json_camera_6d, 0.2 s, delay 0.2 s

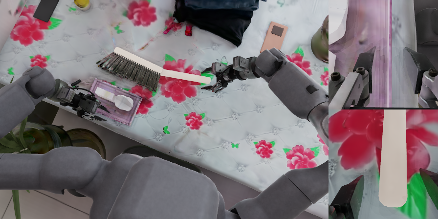R 160 -119 1116, -65 11 76, 4 -98 18, 66. L -231 26 1078, 59 38 71, -38 91 -17, 31. Camera 1093, 0 -17 -98
{"right": {"position": [0.160, -0.119, 1.116], "rotation": [-0.763, -0.143, -0.631, 0.039, -0.984, 0.175], "gripper": 0.066}, "left": {"position": [-0.231, 0.026, 1.078], "rotation": [0.715, 0.169, -0.679, -0.380, 0.909, -0.174], "gripper": 0.031}}

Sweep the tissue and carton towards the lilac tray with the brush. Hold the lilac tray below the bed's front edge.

{"right": {"position": [0.179, -0.129, 1.056], "rotation": [-0.763, -0.146, -0.630, 0.039, -0.983, 0.181], "gripper": 0.078}, "left": {"position": [-0.249, 0.008, 1.021], "rotation": [0.717, 0.174, -0.675, -0.379, 0.910, -0.168], "gripper": 0.062}}
